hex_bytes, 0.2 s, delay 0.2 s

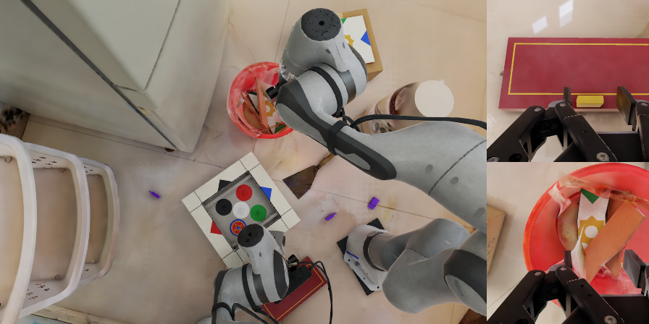R 159 840 300, 0 100 -1, -82 -1 -57, 56. L 189 1030 -256, 38 77 -51, -80 0 -60, 49. Camera 1100, 5 99 12, 100 -5 0

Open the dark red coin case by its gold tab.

997A1B7D48008008005D17ED7F88168087FE805B10
